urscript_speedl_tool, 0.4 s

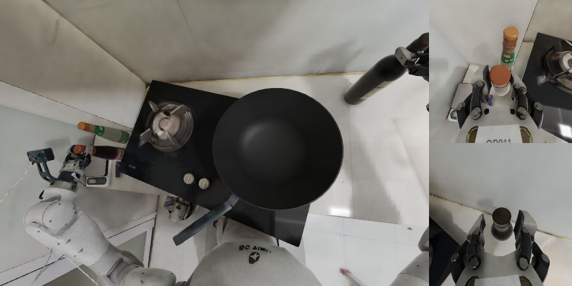R 377 457 296, -25 37 89, 96 0 27, 63. L -627 507 98, -10 40 91, 99 -1 11, 39. Camera 733, -23 96 18, 97 23 0

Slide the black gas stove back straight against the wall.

speedl(in_tool([0.000, 0.000, 0.000, 0.00, 0.00, 0.00]), a=5) # right
rq_move(128) # right
speedl(in_tool([0.006, 0.001, -0.002, 0.00, 0.02, 0.00]), a=5) # left
rq_move(128) # left
